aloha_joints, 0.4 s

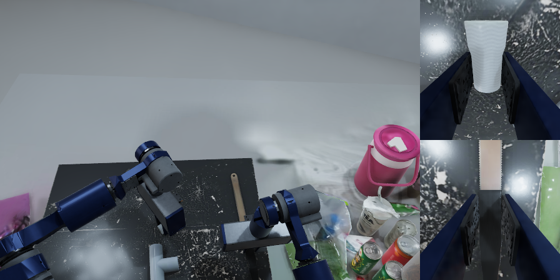R joints -74 109 71 -86 -15 95 9, 438 -83 21, 23 4 -97, 19 -98 1, 20. L joints -129 -101 144 -60 -25 93 -1, 484 137 22, 1 0 -100, -77 -64 0, 24. Camera 38 -15 882, 66 4 -75, 6 -100 -1
[-2.255, -1.761, 2.513, -1.054, -0.437, 1.617, -0.025, 0.28, -1.283, 1.908, 1.238, -1.502, -0.265, 1.654, 0.159, 0.23]

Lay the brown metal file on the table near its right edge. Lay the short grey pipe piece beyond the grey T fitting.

[-2.261, -1.770, 2.510, -1.030, -0.438, 1.613, -0.018, 0.52, -1.290, 1.907, 1.238, -1.506, -0.265, 1.644, 0.171, 0.48]
